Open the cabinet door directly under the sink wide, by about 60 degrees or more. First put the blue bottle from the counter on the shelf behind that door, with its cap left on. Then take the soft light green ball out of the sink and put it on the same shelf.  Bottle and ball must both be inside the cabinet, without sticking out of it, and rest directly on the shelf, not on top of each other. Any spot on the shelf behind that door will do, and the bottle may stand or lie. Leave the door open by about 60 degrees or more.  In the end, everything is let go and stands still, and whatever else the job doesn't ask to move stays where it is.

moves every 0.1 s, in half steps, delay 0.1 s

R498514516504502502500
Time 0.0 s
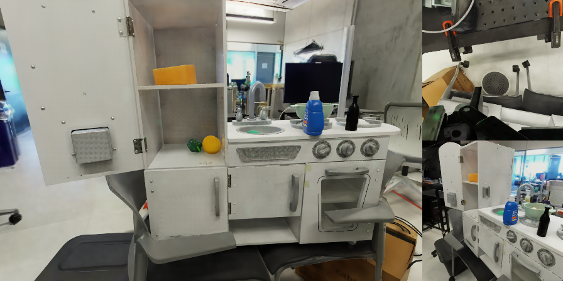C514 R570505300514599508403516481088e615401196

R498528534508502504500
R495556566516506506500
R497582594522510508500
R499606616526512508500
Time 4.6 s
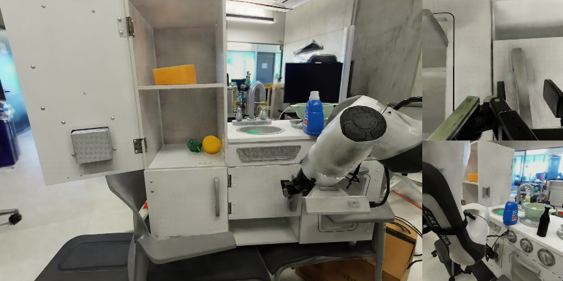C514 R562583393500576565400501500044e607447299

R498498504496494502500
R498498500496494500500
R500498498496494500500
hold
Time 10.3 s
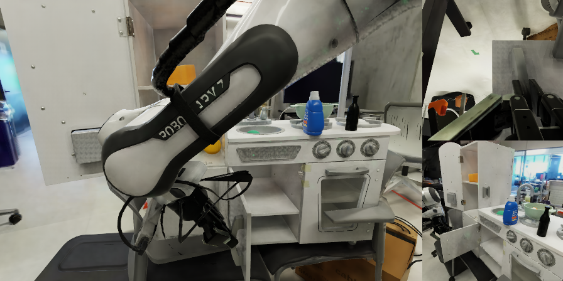C514 R510583346563578505490501599013e556476284

R508500498502506496490
R508500498502506496490
R508498498502506496490
R508498498502504496490
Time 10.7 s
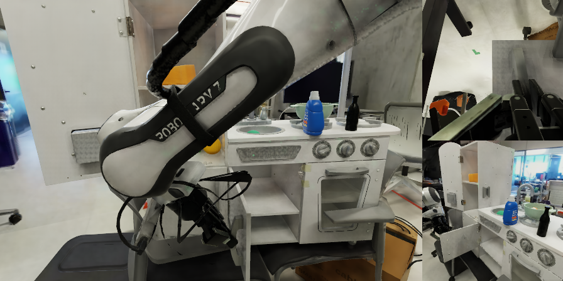C514 R510583346563577505491501600013e556476284

R508498498
R508498498
R506498498
R504498498
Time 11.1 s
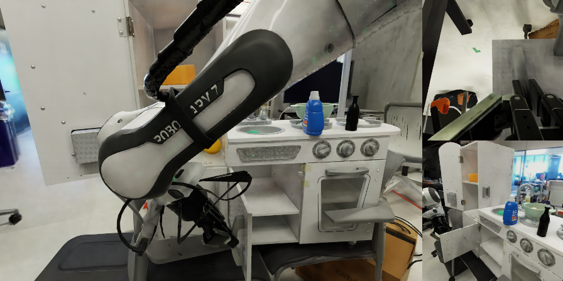C514 R510583346564576505492501600013e555477283

hold
hold
R502498498500502500531
R502498498500502500531
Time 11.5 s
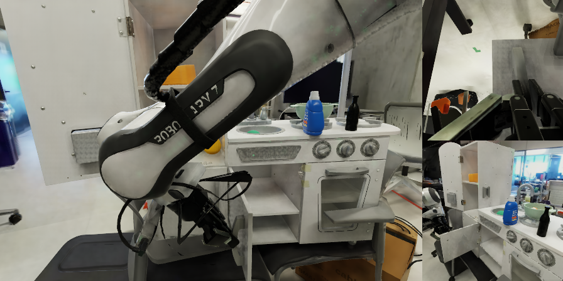C514 R510583346565576505492500600014e555477283

R502498500500500500530
R496500510502496502521
R494500512502496504511
R494500512502496504500
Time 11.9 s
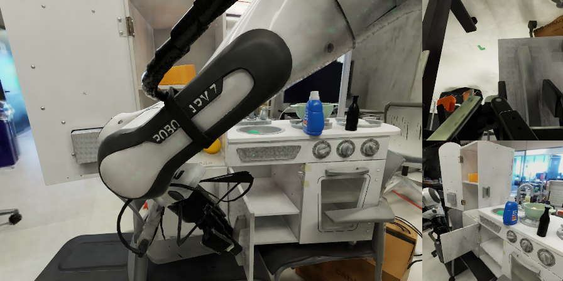C514 R511583344566575502495501600045e555477283

R494500514502496504500
R494500512
R498498512
R500498510
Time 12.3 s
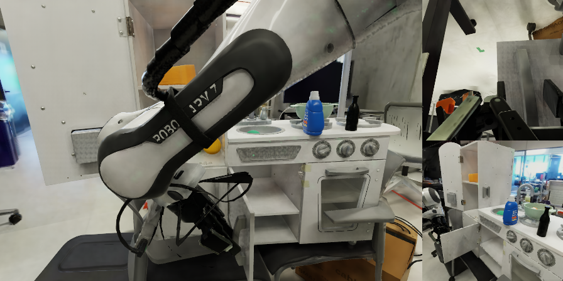C514 R510584345564576503494501600044e555477283

R502496508
R502496506
hold
R496478498498494498500
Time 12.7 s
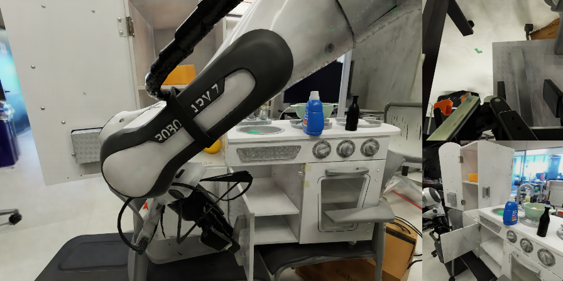C514 R510583346564577504494500600044e555476283

R492460498498492498500
R484420496500488496500
R480384494500486494500
R478356492500482490500
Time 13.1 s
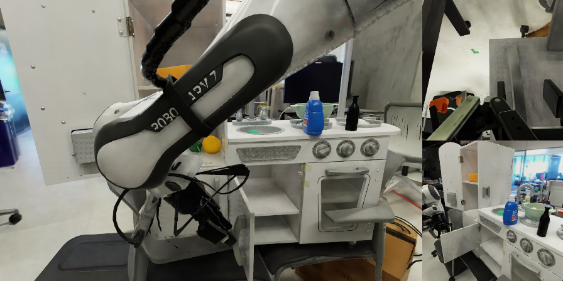C514 R507576347563577507489499599044e555472283

R476340490500480488500e486406468
R484350490500478488500e488408466
R494364490500478486500
R524386498500474484540
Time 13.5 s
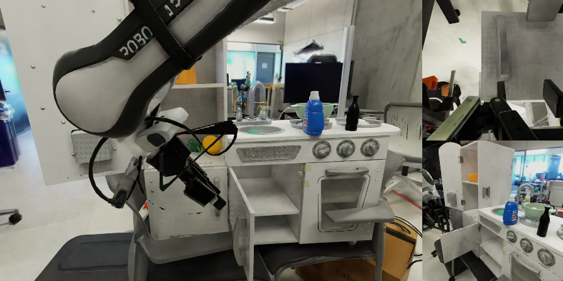C514 R502553348564575516478498597044e555460280

R552402509500468482540
R584422525502460480540
R604436537504452480531
R629444545508442480522
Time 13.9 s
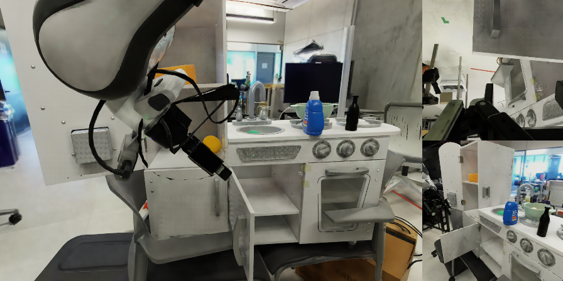C514 R507540352566570529461499592075e560445278

R649444550510434478513
R663442548512430478500
R676448534510426474500
R682458518510426472500e613354411
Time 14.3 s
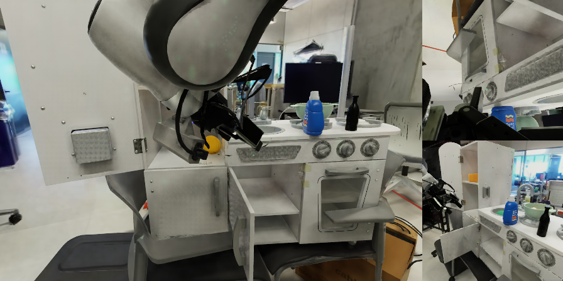C514 R524529367556561556433494574088e574427275

R682466508510426474500e607370403
R674462508512426478500
R660444520516428484500
R642432530518432492500
